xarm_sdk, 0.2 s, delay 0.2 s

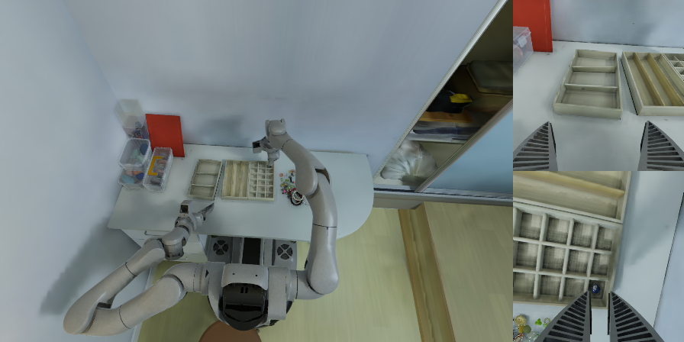R 654 -66 60, 17 1 -99, 97 16 17, 23. L 374 258 68, 78 -4 -63, 0 -100 7, 119. Camera -165 -32 1220, 55 2 -84, 6 -100 1
right.set_servo_cartesian([654.4, -66.0, 59.9, 170.2, 1.0, 99.0])
right.set_gripper_position(161)
left.set_servo_cartesian([373.8, 258.2, 68.4, 174.0, -51.0, 4.7])
left.set_gripper_position(844)

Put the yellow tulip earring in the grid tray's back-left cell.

right.set_servo_cartesian([655.4, -66.8, 61.9, 170.2, 1.5, 99.3])
right.set_gripper_position(168)
